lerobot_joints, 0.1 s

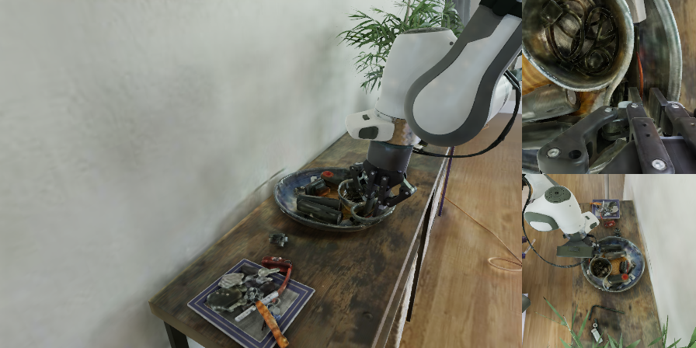R joints -29 21 11 -136 -9 167 -88, 521 -151 52, 15 -3 -99, -97 21 -15, 15. Camera 370 433 421, 54 -72 -43, -82 -57 -7
{"j1.pos": -28.6, "j2.pos": 21.3, "j3.pos": 11.0, "j4.pos": -136.1, "j5.pos": -8.7, "j6.pos": 166.5, "j7.pos": -88.0, "grip.pos": 18}

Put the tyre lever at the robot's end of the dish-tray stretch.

{"j1.pos": -27.1, "j2.pos": 23.3, "j3.pos": 9.6, "j4.pos": -134.8, "j5.pos": -9.7, "j6.pos": 167.5, "j7.pos": -86.4, "grip.pos": 17}
